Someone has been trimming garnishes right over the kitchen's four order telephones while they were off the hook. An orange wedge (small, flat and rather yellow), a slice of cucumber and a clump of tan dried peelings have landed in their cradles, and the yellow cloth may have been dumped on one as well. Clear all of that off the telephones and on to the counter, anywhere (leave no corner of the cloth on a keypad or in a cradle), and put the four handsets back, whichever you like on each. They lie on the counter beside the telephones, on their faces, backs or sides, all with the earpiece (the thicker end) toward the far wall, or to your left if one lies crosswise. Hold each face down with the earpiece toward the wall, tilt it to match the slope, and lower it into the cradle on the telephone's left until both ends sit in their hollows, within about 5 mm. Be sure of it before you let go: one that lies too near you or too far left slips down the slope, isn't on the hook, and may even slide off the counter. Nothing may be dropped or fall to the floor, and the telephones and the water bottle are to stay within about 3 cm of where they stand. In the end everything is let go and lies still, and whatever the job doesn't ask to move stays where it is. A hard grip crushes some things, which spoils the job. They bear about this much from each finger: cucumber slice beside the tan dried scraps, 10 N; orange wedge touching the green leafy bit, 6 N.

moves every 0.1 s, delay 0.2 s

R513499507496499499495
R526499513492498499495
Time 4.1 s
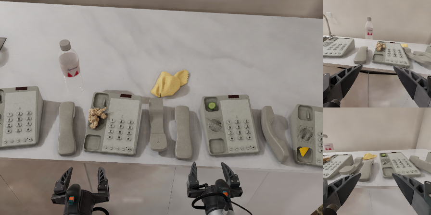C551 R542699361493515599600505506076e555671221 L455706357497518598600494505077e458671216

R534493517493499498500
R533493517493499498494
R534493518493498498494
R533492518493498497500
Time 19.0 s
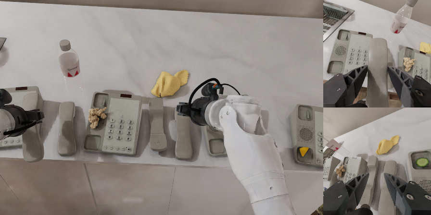C551 R525687401457567561590539521036e571658286 L414685384505574567597480514044e395637263

R527503509496503488500 L460502498499499507490
R517501506498502493500 L476501499500499504490
R518501506498501492500 L478504505500499503490
R524504507496502489500e513481513 L472507511499500505490
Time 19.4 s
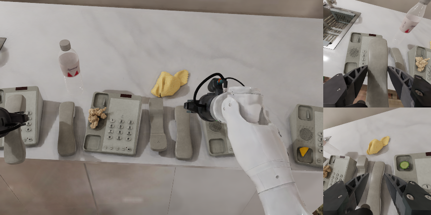C551 R533689404468574559595527517036e574653291 L402686382500575566598488514044e393634262

R529502510496503487500 L465508513499499506490
R520500507498502492500 L479503508e500493509
R518500506498502493500 L482505513499499502490e504494514
R524503507497503490500e506481512 L478508522499500504490
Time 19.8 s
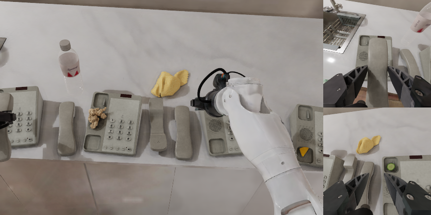C551 R542690407481580557598514514036e578647295 L391688386495576565599494514044e394633265

R527502509497503488500 L477509524500499503490
R520500507498502491500 L484506516
R507500503499500497500 L487504513500498502490
Re507490503 L488504514
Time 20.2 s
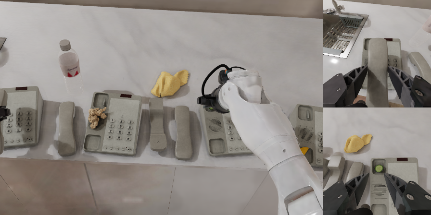C551 R551691410493583555600501510036e579641299 L383691393492576565599499514044e397632273

Re509489503 L491504514500500501490
R506499500 L490503512
R504499500 L492502510500499502490
L494502507
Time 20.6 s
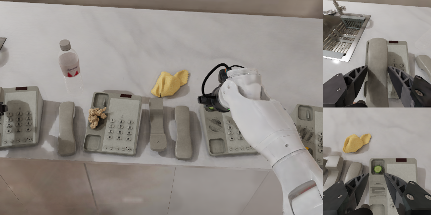C551 R551691411494584554599501510036e581638301 L379693397490576564599501514044e400631279

R499501499e507490502 L495502506
Re508488503 L494502506
R506498501 L495501507
L495501507500500501490
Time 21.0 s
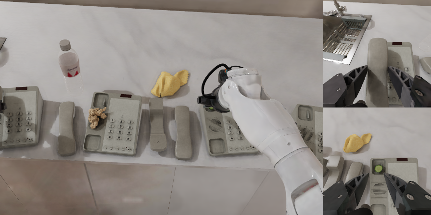C551 R550691411494584554599501510036e582637301 L377695400489576564599502515044e403630283

L497500504
Re506490503 L498499501
Re505490502
R503500500
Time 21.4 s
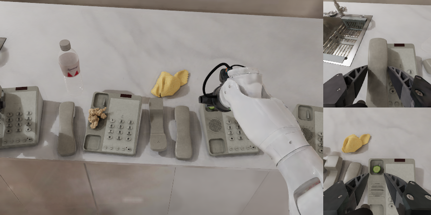C551 R551691411494584554599501510036e583635301 L375695402488576564599503515044e405629286

hold
hold
hold
hold
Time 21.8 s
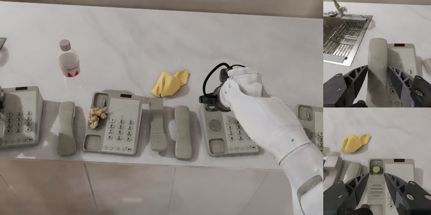C551 R551691411495584554599500510036e584634302 L375695402488576564599503515044e405629286

hold
hold
hold
R500513508 L499506502502500499490
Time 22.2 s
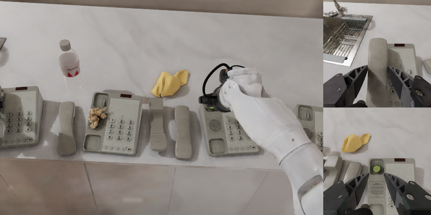C551 R551691411494584554599500510036e583633302 L375695402488576564599503515044e405629287

R499525516499501500500 L498512503503501498490
R498521511 L499513500
R497512508 L499510500
R498511509 L500508502501500499490
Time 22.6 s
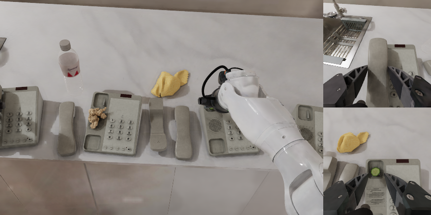C551 R551697414495584554600500509036e579633304 L374697403490574566599501514044e406630287

R499509504500500500493 L500509501
R498503501500500500493 L499508499
Re502495502 L501504500
Re502495501 L501502500
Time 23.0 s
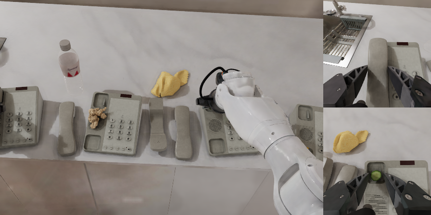C551 R551700417495584554600500509032e575632307 L374700403490574567599500514044e409630289

R503499500500500499494 L501501500500501500520
R502499500500500500494 L501501500500501500520
L501501500500500500516
L501502499
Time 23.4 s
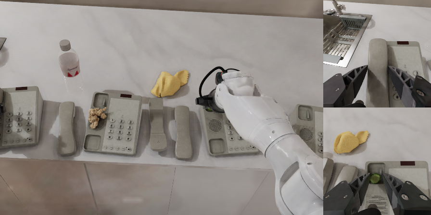C551 R551700417495584554600500509026e575631307 L374701403490574567599500514053e409631290

L502502499
hold
hold
hold
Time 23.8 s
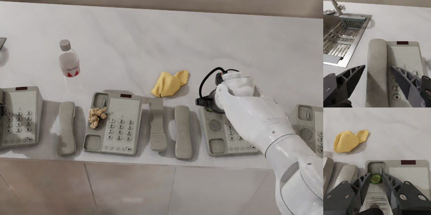C551 R551700417495584554600500509025e576630307 L374701403490574567599500514062e408631289

hold
R502488496 L500485493
R503477492 L501470487
R509477490 L505465484
R514484488 L512469484
R518488487 L513471483
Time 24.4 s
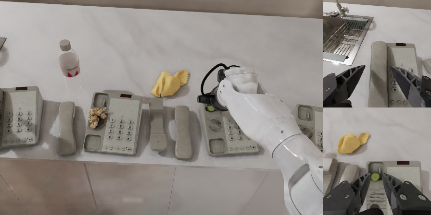C551 R551694415495584554600500510025e580630305 L374694399490574566599500515062e402630282

R511494493 L523484489
R504499498e507491500 L534496495499502500500
Re504490502 L540503496498502500500
R503499500 L524500499
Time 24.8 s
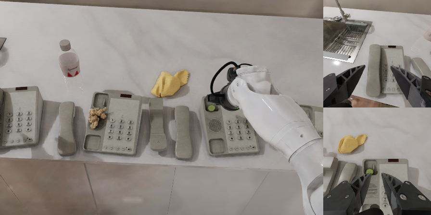C551 R556690411494584554600501509025e587629302 L381684394490574567599501515062e396630273

L526503499
L531504498499501500500
L541505499498502499500
Re502491502 L525503500
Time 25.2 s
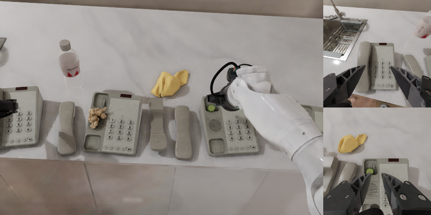C551 R556690411494584554600500509025e588627303 L395686393490575565599501513062e397633272

Re503490502 L525503500e501499504
R503497501 L530503499499501500500e503499505
R501498501 L538504499
L526502500
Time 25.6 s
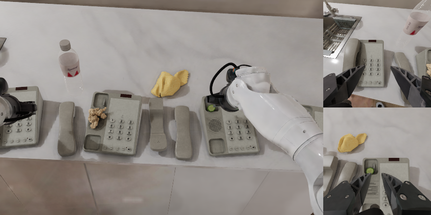C551 R556690411495584554600500510025e588626303 L404687393491576564599500513062e399635274

L526503499
L530503499499501500500
Re502491502 L541505499e510504510
Re502490502 L525503499e505499507
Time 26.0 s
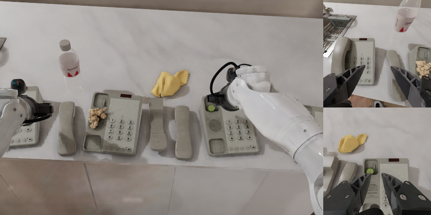C551 R556690411494584554600500510025e589625303 L416688393491577564599501512062e401637276

R502499501 L525502499499501500500
L530502500
L541504500499502499500
R499501499 L526503499
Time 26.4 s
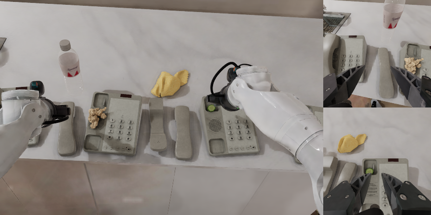C551 R557690411495584554600500509025e589623304 L427690393492578562599501512062e404638279

L525502499
L530503499499500500500e512501511
Re501492502 L541504498e516502513
Re501492502 L524501501
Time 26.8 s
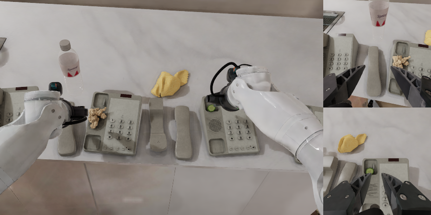C551 R556690411495584554600500509025e589623304 L439691393493579561599501511062e409641283

R502499501 L524502500499501500500
L529503499
L539504499499501499500
L524504500
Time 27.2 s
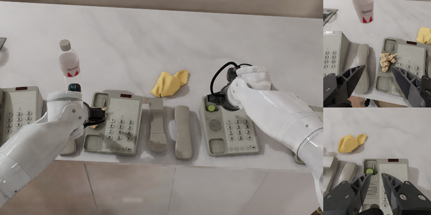C551 R557690411495584554600500510024e589621304 L451692393493580560600501510062e415642287

L523503500499501500500
L529503499
L539504498499501499500
Re501493502 L524503499
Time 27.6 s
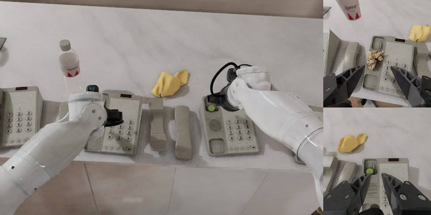C551 R557690411495584554600500509024e589621304 L463694393494580559600501509062e422644290

Re501492502 L523503500
R502498500 L529504500499500500500
L538504498
L522502500499500500500
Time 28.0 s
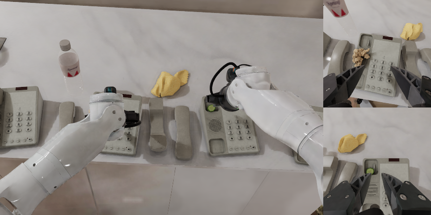C551 R556690411495584554600500510024e589619305 L475695393495581558600500508062e429645294

L523503500
L529503500499500501500
L536503498498502500500
L522502500
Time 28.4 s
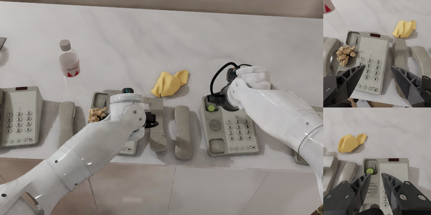C551 R556690411494584554600500510024e589619305 L487697393496582557600500508062e438646297

L517502501
L518502500
L518502499
L513502500
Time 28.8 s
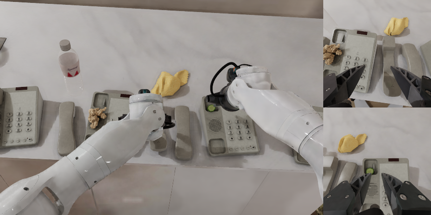C551 R556690411495584554600500509024e589619305 L497698393497583556600500506062e446645299

Re500494502 L510501501
Re500493502 L509500501
L508500501499500500500
L508501500
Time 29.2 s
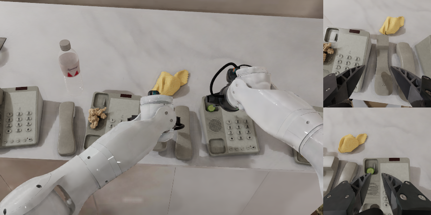C551 R556690411494584554600501509024e590618305 L503699393496583556600500506062e451644300

L507500500
L507501500
L505500501
L502500501
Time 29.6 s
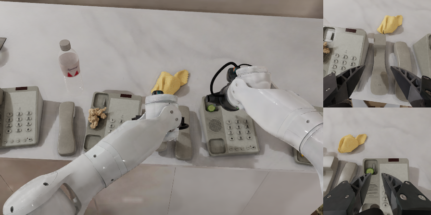C551 R556690411494584554600500510024e590617305 L505699393497584555600500506062e453644300

hold
hold
hold
R496501500500500500516
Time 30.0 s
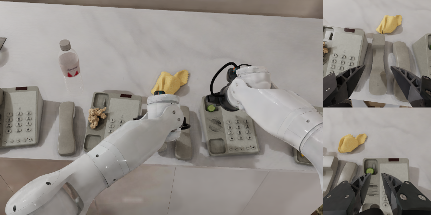C551 R556690411494584554600500510024e589617305 L506699393497584555600500506062e454644301

R492501500500500500516
R490501500500500500508
R489501499
R490502499
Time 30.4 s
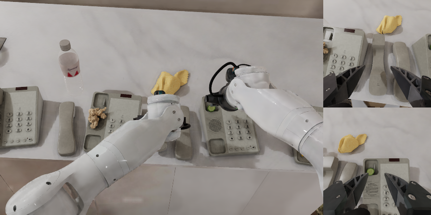C551 R555690411495584554600500509039e589617305 L506699393497584555600500506062e454644301

R489502500
R491501500
R494500500
R497500500
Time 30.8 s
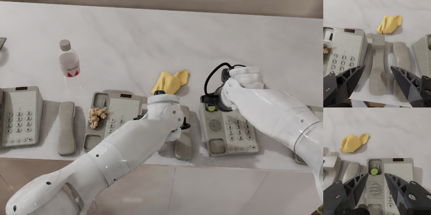C551 R552691411495584554600500509040e588618306 L506699393497584555600500506062e454644301

R497501500
R498501500
R498501500
hold
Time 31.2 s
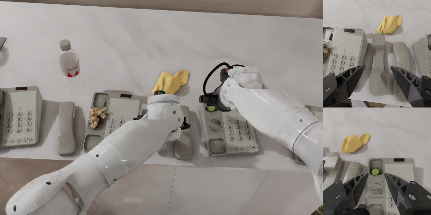C551 R552691411495584554600500509040e587618306 L506699393497584555600500506062e454644301

hold
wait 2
R500501500500508502500
R499503500500515505500
R495506499499517506500
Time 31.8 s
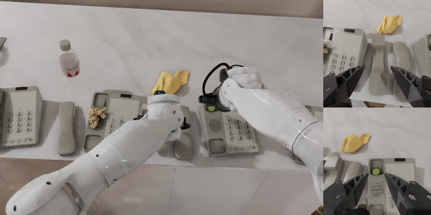C551 R552691411496584554600501506040e587618306 L506699393497584555600500506062e454644301

R496507499499517506500
R496506500499517506500
R497506500499518505500
R496505500500518505500
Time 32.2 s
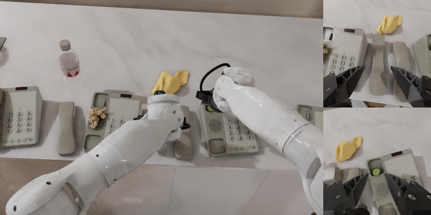C551 R551692411503584554598509481040e584621307 L506699393497584555600500506062e454644301

R495506500499517506500
R498510502499515506500
R499514506500514505500
R501517506499508502500e477510504
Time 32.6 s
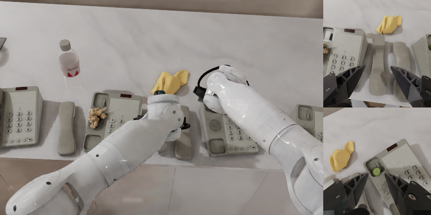C551 R550695412510585551588516456040e578624308 L506699393497584555600500506062e454644301

R500517507
R499511503499501501488
R500503500500500500488
R500500500500500500494
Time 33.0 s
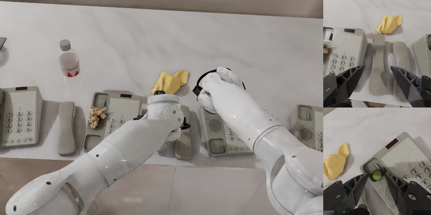C551 R551700414512586550583518448037e570627310 L506699393497584555600500506062e454644301

hold
hold
hold
R500499500500500500494
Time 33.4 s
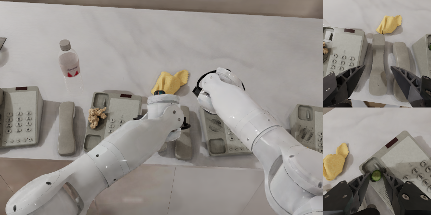C551 R551701414512586550583518447028e569627310 L506699393497584555600500506062e454644301

R500499500500500500494
hold
hold
hold
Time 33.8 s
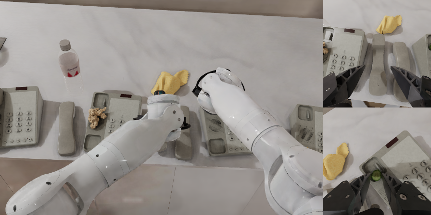C551 R551701414512586550583518448024e570627310 L506699393497584555600500506062e454644301

hold
R502488496
R503477492
R513474489
R521477486
R518488491
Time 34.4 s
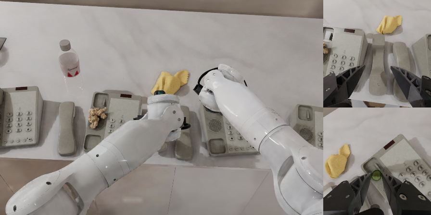C551 R551695412512586549583518448024e575626309 L506699393497584555600500506062e454644301

R507497497
hold
hold
hold
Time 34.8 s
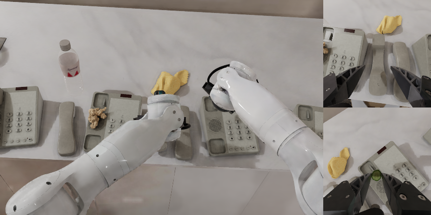C551 R556690409512586550583518448024e583625306 L506699393497584555600500506062e455643301

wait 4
R513505494499500499500 L501510502
R526510489497500498500 L501520504
R533513487496500498500 L499525503
R531514487496500498500 L499524504
R532514486496500498500 L499523504
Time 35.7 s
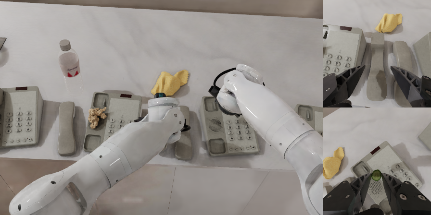C551 R563693407513587548583516447024e586625304 L507704395497583555600499506062e456643301

R531513486496501498500 L499521504
R532513486496501497500 L498516505
R532514486496500497500 L498512506
R533514486497500497500e510506490 L498510506
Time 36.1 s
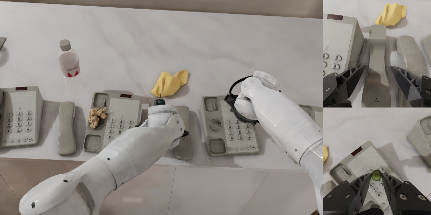C551 R576698402516589543583511446024e592626301 L507713396497584555600499506062e460643301

R533513486496501498500e509507490 L499506503500500501460
R531514486496501499500 L499502501500500501460
R532512487497501498500 L499500500500500500460
R531517487497501497500 L499500500500500500460
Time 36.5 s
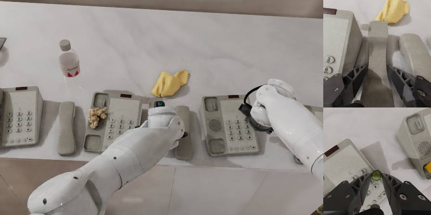C551 R588703397519590538584505446024e595627297 L507716398496584555600500506047e464642301

R528523488496500497500 L500500500500500500460
R518518490497500499500 L500500500500500500460
R507515496
R501516499
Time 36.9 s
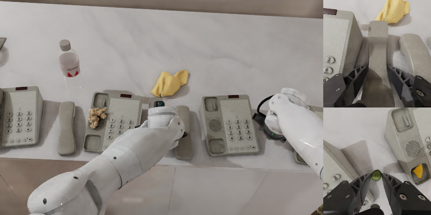C551 R600709393522591535583501445024e597628296 L507716398496584555600500506046e464642301

R500512499499500499514 L501485499500500498490
R499505499499499499514 L502470499500500496490
R499501500500499500508 L503474501501500496490
L507480498501501490490
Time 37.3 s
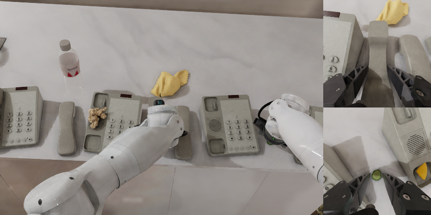C551 R601714392522591534583500445033e596630296 L506712397497584554600499506046e461642301

L510481495500501483490
R498486497 L507482495500500482490e477515490
R496471495 L509483495500500483490e482515488
R498474499 L507490496500500488490
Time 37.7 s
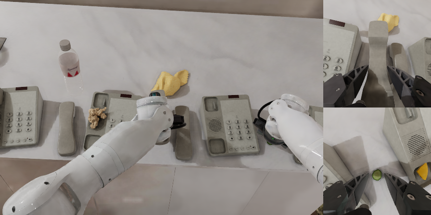C551 R601713392522591534584500445038e597629295 L509704397512582556598482506046e452645300

R498473499 L504491497500500490490
R496468496 L506489496500501488490
R495464499e510495492 L505488497500500488490
R487468500503497505500e510497490 L505488497500500487490
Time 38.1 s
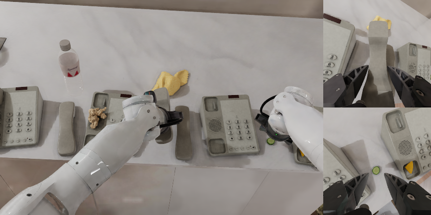C551 R599703389522592533583499445038e602626293 L513699395527578556593464505046e447649296

R478472500504495511500 L507486496500500485490
R483478499503496509500 L504489497500500488490
R482479500504495509506 L506488496500500487490
R474477501505493512506 L507485495500500484490
